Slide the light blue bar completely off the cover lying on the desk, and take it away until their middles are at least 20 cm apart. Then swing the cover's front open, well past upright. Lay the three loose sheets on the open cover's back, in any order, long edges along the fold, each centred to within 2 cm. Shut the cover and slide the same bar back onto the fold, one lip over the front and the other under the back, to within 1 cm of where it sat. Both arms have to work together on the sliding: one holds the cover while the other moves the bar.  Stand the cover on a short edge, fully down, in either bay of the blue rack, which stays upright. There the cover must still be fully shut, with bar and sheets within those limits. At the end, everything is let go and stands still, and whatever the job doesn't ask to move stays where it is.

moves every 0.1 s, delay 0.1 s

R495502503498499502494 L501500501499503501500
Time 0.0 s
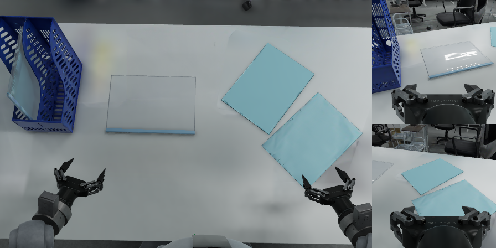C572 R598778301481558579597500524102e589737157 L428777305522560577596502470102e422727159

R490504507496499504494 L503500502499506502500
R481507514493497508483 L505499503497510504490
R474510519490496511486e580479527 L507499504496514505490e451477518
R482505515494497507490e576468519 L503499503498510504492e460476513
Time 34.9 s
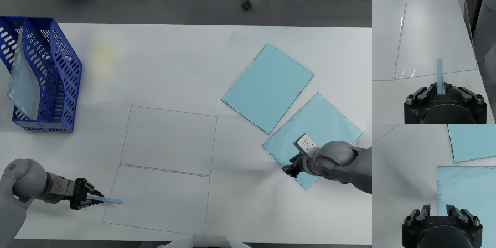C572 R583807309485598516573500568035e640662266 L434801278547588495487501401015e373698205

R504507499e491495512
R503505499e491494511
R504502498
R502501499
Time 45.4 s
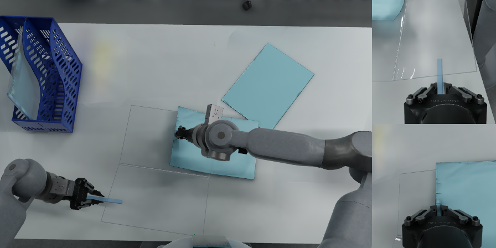C572 R488800333456585527587549489009e609720294 L434801278547588495487501401015e373698205

R462498504501500512492
R463499505501501512492
R476499503501500507492
R477501504501500506492
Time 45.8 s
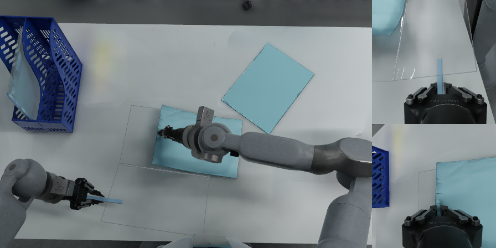C572 R474800334442577528578562490009e604730291 L434801278547588495487501401015e373698205

R467501506501500509492e484521494
R470503504501500508492e484522493
R472507504501501507492
R470508505501501507492
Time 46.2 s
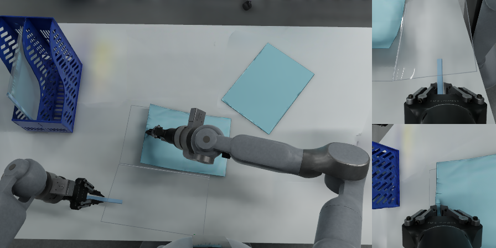C572 R462802336434569530570571491009e598735290 L434801278547588495487501401015e373698205

R480506503500500504492
R485507504500500503492
R482507505501500504492
R482509502501500504492
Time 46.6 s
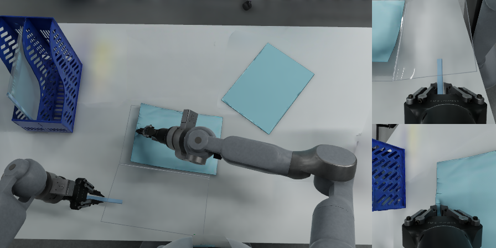C572 R455805337431565530566574492009e594739290 L434801278547588495487501401015e373698205

R490505501e491510495
R493505502e493508496
R491504503
R491504503500500501492
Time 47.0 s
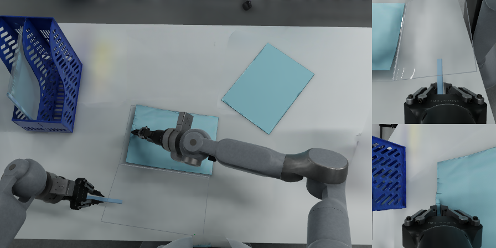C572 R451809337430564530565575492009e590743288 L434801278547588495487501401015e373698205

R493504502
R494504502500501501492
R495501501
R495502501
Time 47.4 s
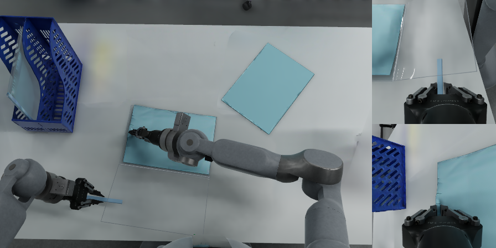C572 R450810337429564531564576491009e588744288 L434801278547588495487501401015e373698205

R495503503
R495503502
R497501502
R498499501
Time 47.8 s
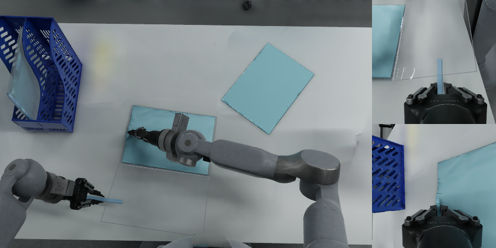C572 R449812338429564531564576491009e587744288 L434801278547588495487501401015e373698205

R498498501
R498498501
R498498501
R499499501
hold
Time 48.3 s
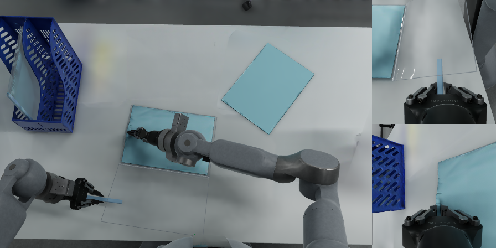C572 R449811338429563531564576491009e587744288 L434801278547588495487501401015e373698205

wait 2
R499498501500500501507
R499498501
R499498500500500500514
R499497500500500500506
R498489500500500500508
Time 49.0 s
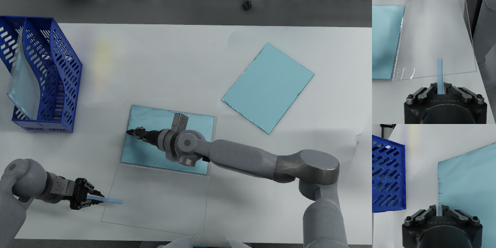C572 R448811338429563531564576491017e587743288 L434801278547588495487501401015e373698205

R498482500
R507476503502497499500
R519477504502495496500
R531485508503493493500
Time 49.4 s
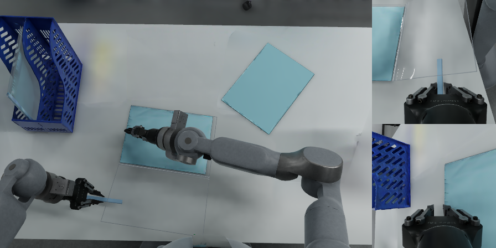C572 R451804338430565529567574495020e590740290 L434801278547588495487501401015e373698205

R534490508504490492500
R534496508504491492500e521487501
R534497508504491492500e520489499
R535497506503491492500
